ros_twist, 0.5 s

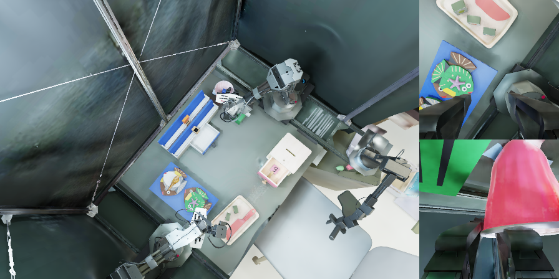R 245 -337 96, 41 -64 -65, 87 50 6, 8. L -44 296 232, -1 0 -100, -51 86 0, 52. Camera -40 195 1511, 14 -17 -97, -78 -62 -1

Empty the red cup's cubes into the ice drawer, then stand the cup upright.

right_twist: {linear: {x: -0.001, y: 0.002, z: 0.070}, angular: {x: 0.01, y: -0.02, z: 0.00}}
right_gripper: {position: 0.004}
left_twist: {linear: {x: 0.000, y: 0.000, z: 0.000}, angular: {x: 0.00, y: 0.00, z: 0.00}}
left_gripper: {position: 0.052}
